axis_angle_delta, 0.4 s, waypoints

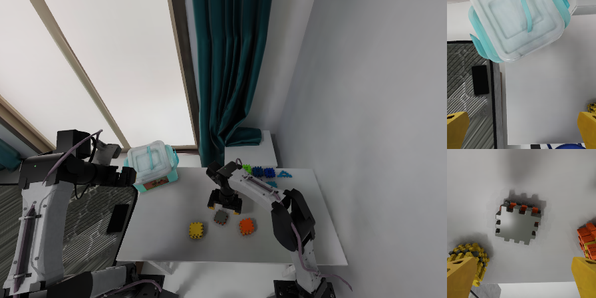R 272 -13 89, -12 9 -99, -16 -98 -7, 80. L 274 352 320, 49 0 -87, -2 -100 -2, 94. Camera -56 -26 840, 67 3 -75, 4 -100 -1

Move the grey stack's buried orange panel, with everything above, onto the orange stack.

right position: -0.9 1.5 -3.2; rotation: -0.44 -0.44 -0.78 14.8; gripper: 8.0
